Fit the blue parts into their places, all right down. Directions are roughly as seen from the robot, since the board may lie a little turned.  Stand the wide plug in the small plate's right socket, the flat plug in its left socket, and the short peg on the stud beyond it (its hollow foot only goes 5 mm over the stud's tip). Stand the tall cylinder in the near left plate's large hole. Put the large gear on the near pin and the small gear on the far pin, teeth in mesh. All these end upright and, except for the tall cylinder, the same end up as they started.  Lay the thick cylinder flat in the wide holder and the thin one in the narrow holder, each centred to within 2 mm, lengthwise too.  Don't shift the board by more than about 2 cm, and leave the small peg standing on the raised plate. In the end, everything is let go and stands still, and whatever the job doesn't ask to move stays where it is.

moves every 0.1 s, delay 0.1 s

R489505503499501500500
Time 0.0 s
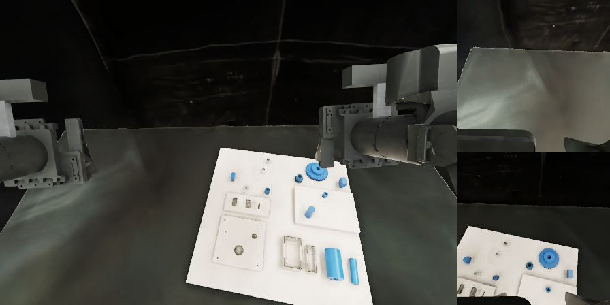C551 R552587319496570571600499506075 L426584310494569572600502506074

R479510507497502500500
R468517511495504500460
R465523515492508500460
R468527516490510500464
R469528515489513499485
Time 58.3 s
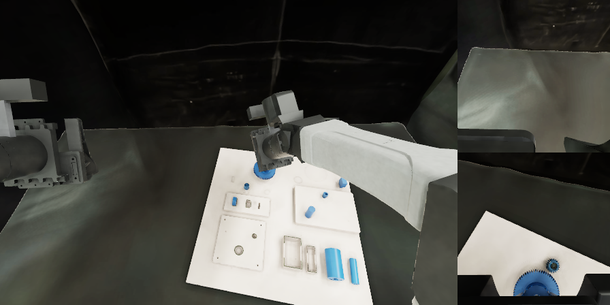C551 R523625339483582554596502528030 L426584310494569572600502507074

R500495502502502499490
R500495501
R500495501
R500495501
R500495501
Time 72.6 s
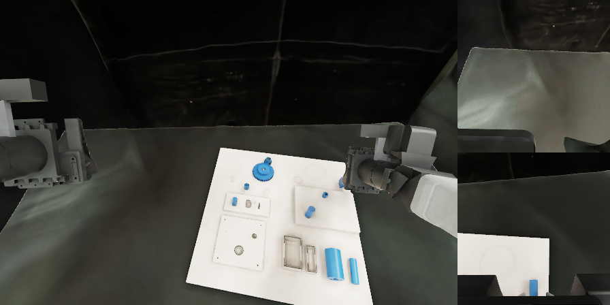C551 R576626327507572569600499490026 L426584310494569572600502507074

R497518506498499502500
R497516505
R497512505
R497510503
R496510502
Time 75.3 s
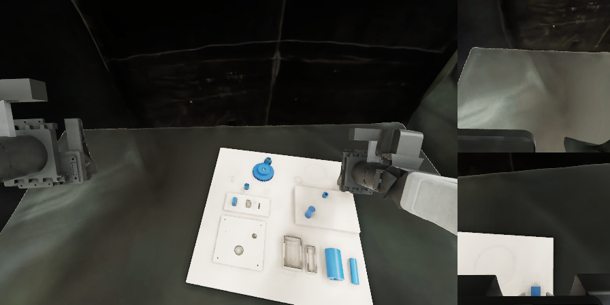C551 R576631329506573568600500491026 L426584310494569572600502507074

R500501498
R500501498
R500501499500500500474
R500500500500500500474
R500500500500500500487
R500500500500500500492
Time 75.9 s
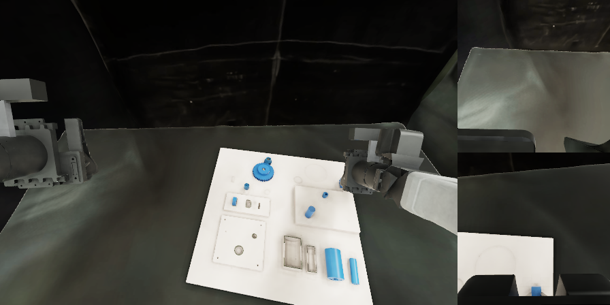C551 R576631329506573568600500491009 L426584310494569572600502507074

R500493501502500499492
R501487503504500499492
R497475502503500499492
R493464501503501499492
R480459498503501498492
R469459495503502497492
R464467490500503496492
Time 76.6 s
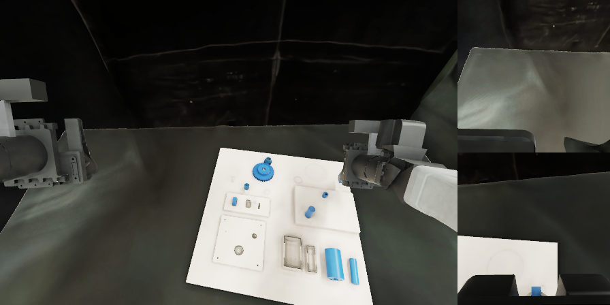C551 R570622330504572569600500494009 L426584310494569572600502507074

R465478486497505496492
R467484484497507495492
R468487483497508494492
R482488487499508495492
R483487490500509495492
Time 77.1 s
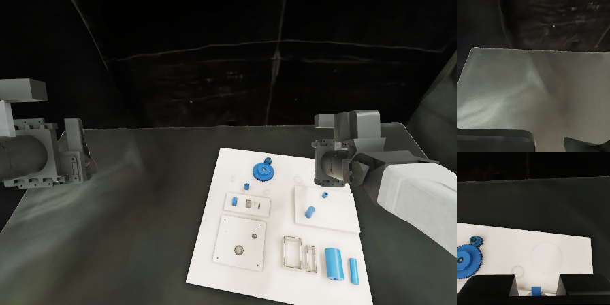C551 R551619325506576564600496496009 L426584310494569572600502507074

R480486491501509495492
R470486490500509494492
R477488493501506496492
R480493493500508495492
R481499491498509494492
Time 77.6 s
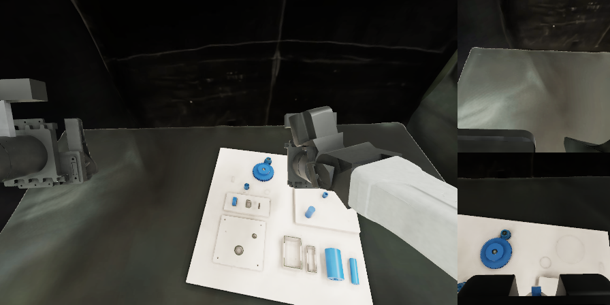C551 R539615323510576564599493492009 L426584310494569572600502507074

R472502489496508493492
R478501491498506495492
R481502491498507495492
R480503490498508495492
R471504491498507494492
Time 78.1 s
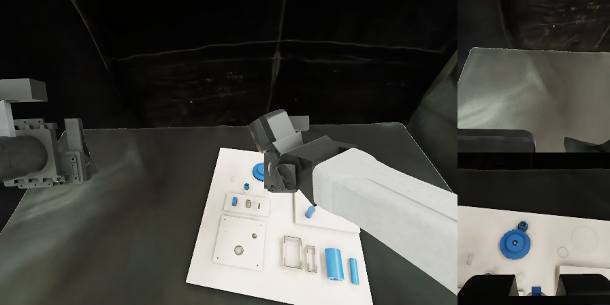C551 R527616320517579559599488489009 L426584310494569572600502507074

R477503492499505496492
R481506492499506496492
R486507493500507496492
R483509495500506496492
R481509494500504496492
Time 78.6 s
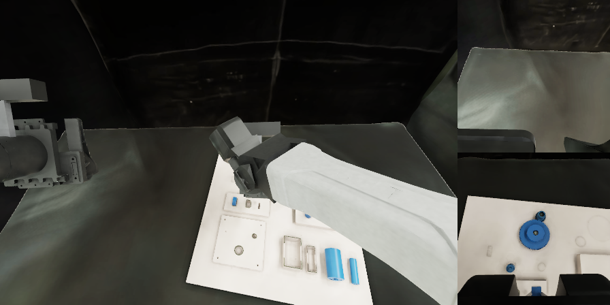C551 R515620317520580556598484487009 L426584310494569572600502507074

R487506496501503497492
R494506499502504497492
R498506500503503498492
R499507502503503498492
R499508502502502498492
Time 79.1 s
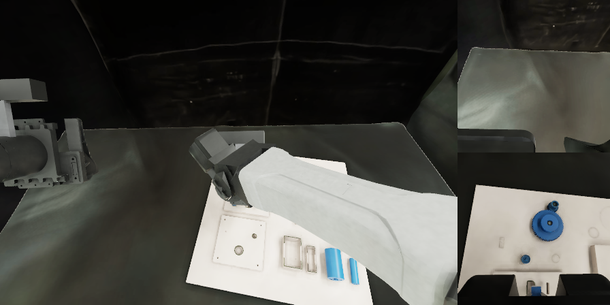C551 R511623315522581555597483485009 L426584310494569572600502507074

R499510502502501498492
R498510502503501498492
R497510502503501498492
R498508503504501499492
R499507504504501499492
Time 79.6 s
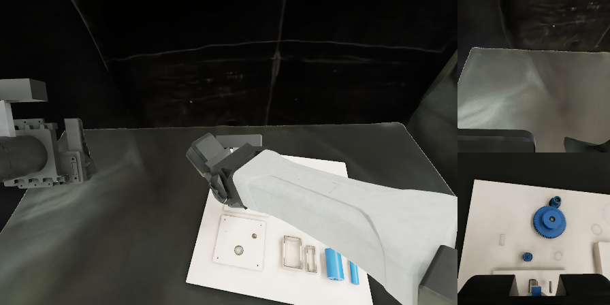C551 R510626314523581553597482485009 L426584310494569572600502507074

R500505504504501499492
R501505504504501499492
R501505504504501499492
R501505503504500499492
R501504502
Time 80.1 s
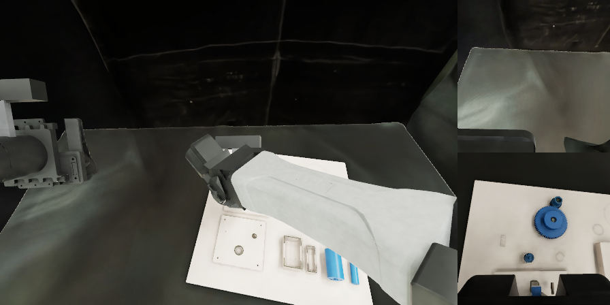C551 R510626315524580555597482484009 L426584310494569572600502507074

R501503501
hold
hold
hold
hold
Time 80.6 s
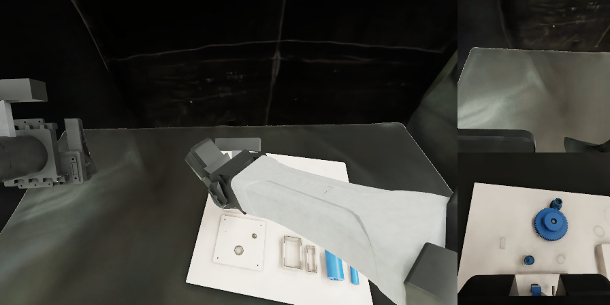C551 R510627315524579557597482484009 L426584310494569572600502507074

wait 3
R501502499498500499492
R501505498497500498492
R501507498497500498492
R501507498497500498492
R501504498
R501502498
R501501499
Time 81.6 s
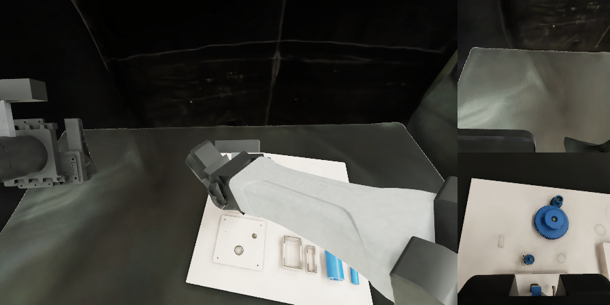C551 R510629315525579556597480484009 L426584310494569572600502507074

R501501499
R501501499
R501502498
R500501499
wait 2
R499501499
R497501500
R494501501
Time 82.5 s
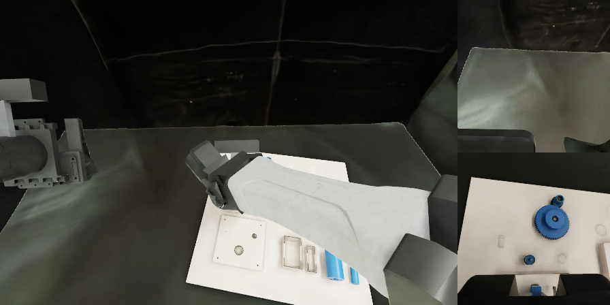C551 R510629315526579555597480484009 L426584310494569572600502507074

R491501501
R490498502
R490498502
R490497503502500504492
R490497503502500504492
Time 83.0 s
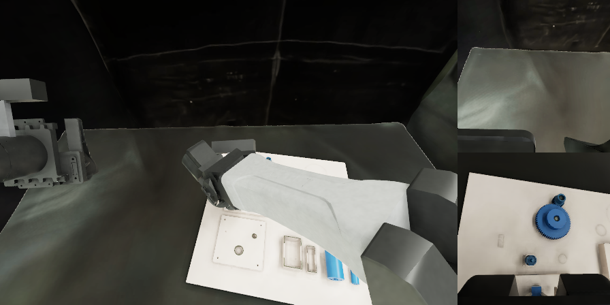C551 R510630315528580553596476485009 L426584310494569572600502507074

R490498503502500504492
R491498503502500504492
R492498503503500507492
R493499502503500510492
R494500501505500513492
R496501500508500515492
R497502499510500516492
R498502497511499516492
R499503496511499515492
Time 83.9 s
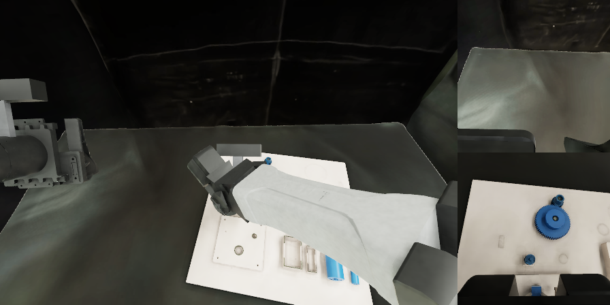C551 R510630315521576561598486483009 L426584310494569572600502507074

R499502497508499511492
R498501497504499508492
R499501498501499505492
R499501498500499505492
R499501498500499505492
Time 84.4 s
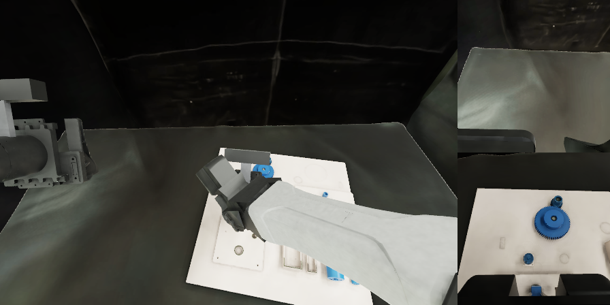C551 R510631315517574566598493482009 L426584310494569572600502507074

R499501497500499505492
R498501497500499505492
R498501497500499505492
R500500499500500502514
R501500500499500499512
R501500500499500499511
R503498501
R503492503502501499500
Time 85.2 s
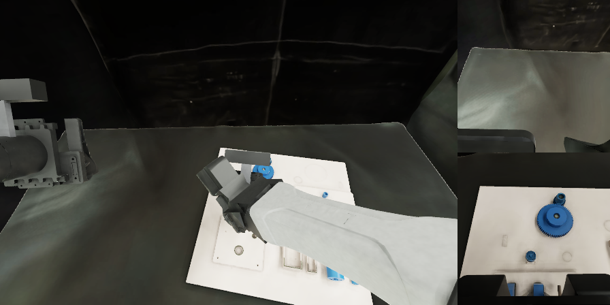C551 R509631314515574565598495483019 L426584310494569572600502507074

R502485504504501500500
R506473503503500500500
R510460502502499500500
R523456498498496501500
R535458497495493501500
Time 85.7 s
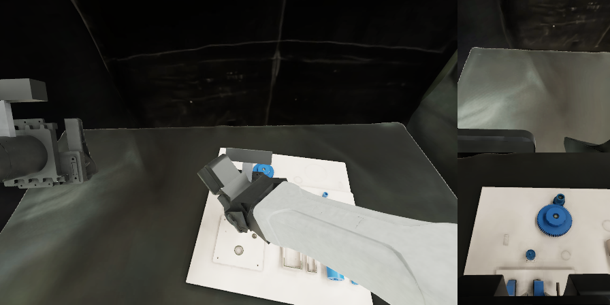C551 R510626313511575565599498485020 L426584310494569572600502507074

R545465493493491500500
R548478487489487498511
R547490481486484496511
R544499479485483495505
R545504476485483495500
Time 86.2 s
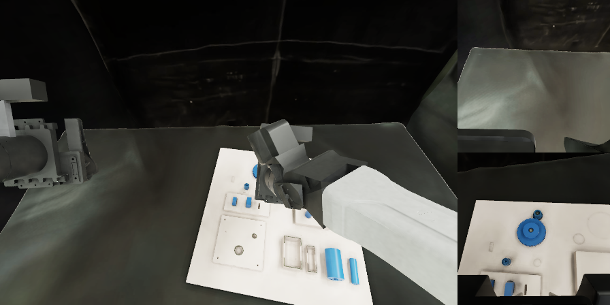C551 R526616314502581558600503493029 L426584310494569572600502507074

R542505475486484495500
R539503476488485496500
R533501479490487496500
R524500482492489496500
R521501483494491496500
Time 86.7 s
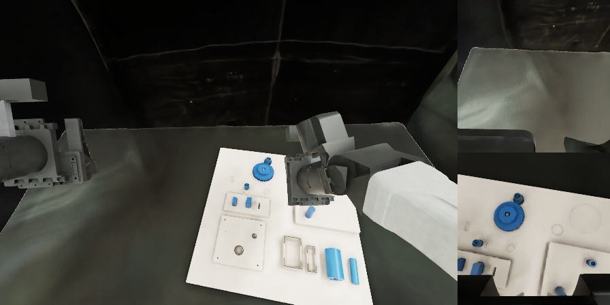C551 R538617309495588547600503506029 L426584310494569572600502507074

R520501485496493496500
R520500487497496496500
R520500488497497496500
R518500489498497496500
R518500489498498496500
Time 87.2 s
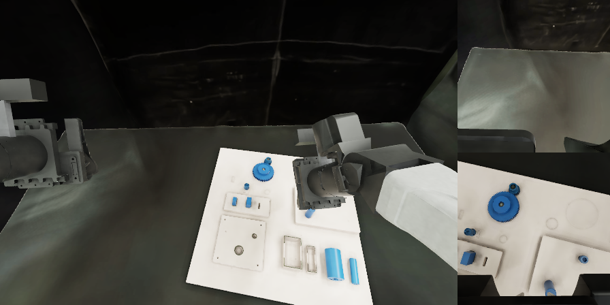C551 R543618307493589545599503510029 L426584310494569572600502507074

R518500488498498496500
R516499490498498496500
R514499490498498496500
R511499491498499496500
R510499491498499496500
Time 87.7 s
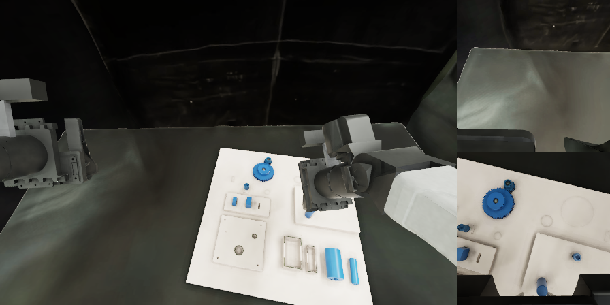C551 R545618306492589544599503512029 L426584310494569572600502507074

R509499491498500496500
R509499491499500496500
R509499493499500496500
R507500495499500497500
R506500498
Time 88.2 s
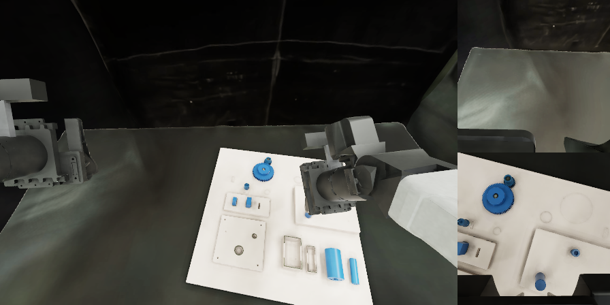C551 R546618304492590543599502513029 L426584310494569572600502507074

R504500500
R503500501
R501500501
R501500502
R500500501
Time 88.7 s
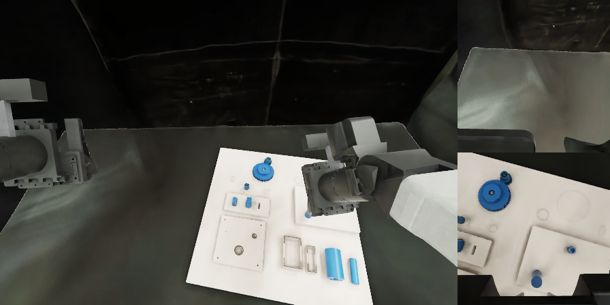C551 R547618304494590542599500513029 L426584310494569572600502507074

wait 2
R499507503
R499514505
R499520507
R499521511
R498519514
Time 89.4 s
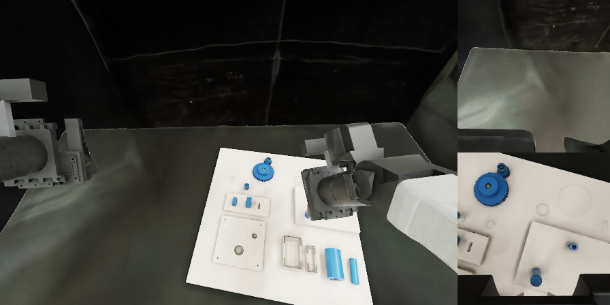C551 R547622302495591540599500513029 L426584310494569572600502507074

R498515514503501500500
R498512514503501500500
R498511513503501500500
R498513513
R498514511
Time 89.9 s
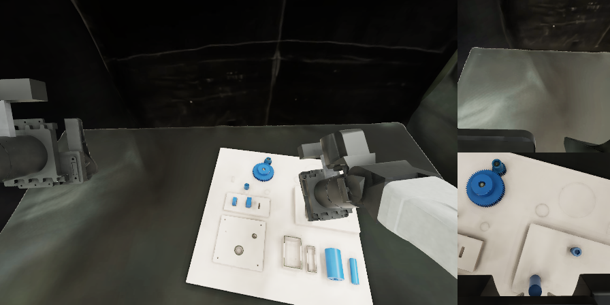C551 R548626304495591541599499513029 L426584310494569572600502507074

R497514511
R497511510
R497508510
R497506509
R498505508
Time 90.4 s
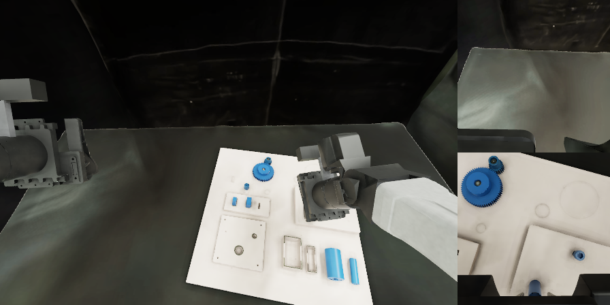C551 R548628305495591542599499513029 L426584310494569572600502507074

R498506507
R498506507
R498505505
R498503504
R498501502
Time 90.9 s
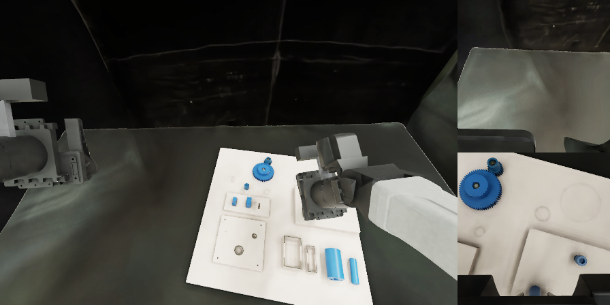C551 R547630306495591542599499513029 L426584310494569572600502507074

R498500501
hold
hold
hold
R500500499500500500471
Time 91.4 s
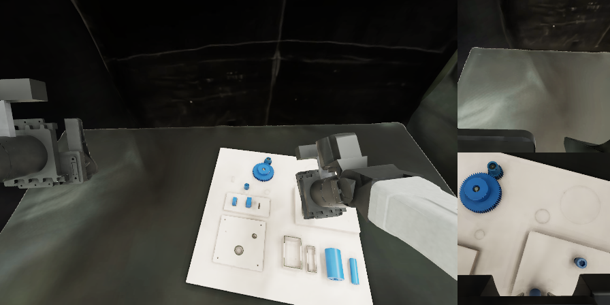C551 R547630307495590543599500512029 L426584310494569572600502507074

R500500500500500500471
R500500500500500500484
R501500500500500499488
R500493501502500500488
R500487503505500500488
R497475501505499500490
R494463500504498500490
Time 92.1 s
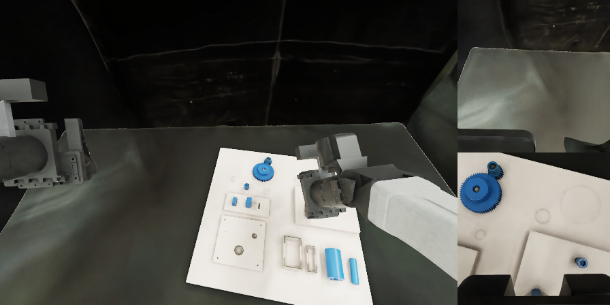C551 R547629307495590544599500512013 L426584310494569572600502507074

R481461494503493500490
R469463488500489500490
R461469482498486501490
R461477477496484500490
R463481476495483499490
